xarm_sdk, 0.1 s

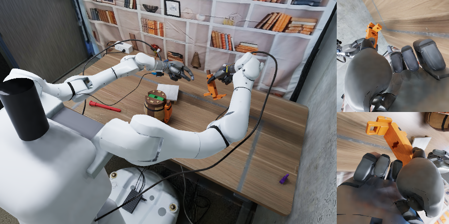R 663 -229 237, -33 45 -83, -90 12 42, 40, tips -64 -139 233, -63 -194 232, -28 -136 138, -7 -141 132, 7 -152 120. L 652 -113 217, -30 -86 -42, 86 -6 -50, 41, tips -68 142 221, -68 195 222, -32 148 125, -15 158 120, 5 162 111. Camera -231 -439 965, 60 31 -73, 46 -89 0
right.set_servo_cartesian([662.8, -228.9, 237.4, 152.8, 21.7, -108.1])
right.set_gripper_position(361)
right.move_thumb(-63.8, -139.0, 232.5)
right.move_index(-62.6, -193.5, 232.2)
right.move_middle(-28.2, -136.2, 137.6)
right.move_ring(-6.8, -141.0, 132.5)
right.move_little(6.9, -152.1, 120.4)
left.set_servo_cartesian([652.0, -112.6, 217.0, -129.5, 49.1, 128.5])
left.set_gripper_position(362)
left.move_thumb(-67.6, 142.0, 221.4)
left.move_index(-68.2, 194.5, 221.8)
left.move_middle(-31.8, 148.5, 125.5)
left.move_ring(-15.2, 157.6, 120.2)
left.move_little(4.6, 161.8, 111.1)

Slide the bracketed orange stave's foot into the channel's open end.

right.set_servo_cartesian([667.9, -212.1, 246.3, 151.9, 25.5, -108.6])
right.set_gripper_position(0)
right.move_thumb(-64.0, -138.5, 232.6)
left.set_servo_cartesian([656.1, -122.1, 221.3, -133.5, 49.0, 125.5])
left.set_gripper_position(373)
left.move_middle(-31.8, 148.4, 125.6)
left.move_little(4.6, 161.8, 111.0)
